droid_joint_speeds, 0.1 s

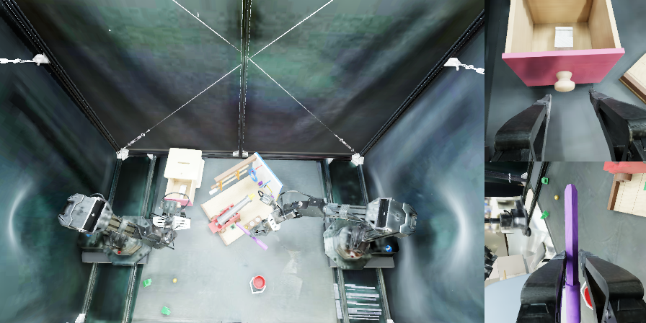R joints -21 -6 47 100 37 -49, 9 -52 165, -34 82 -46, 39 -32 -86, 13. L joints -11 -4 62 61 61 -144, 127 270 67, 77 -5 -64, -5 -100 2, 40. Camera -209 9 1248, 44 -1 -90, 2 -100 2

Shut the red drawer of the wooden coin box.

[-0.01, 0.01, 0.00, -0.01, 0.01, 0.00, 1.00, 0.08, 0.00, 0.01, 0.05, -0.04, 0.01, 0.35]
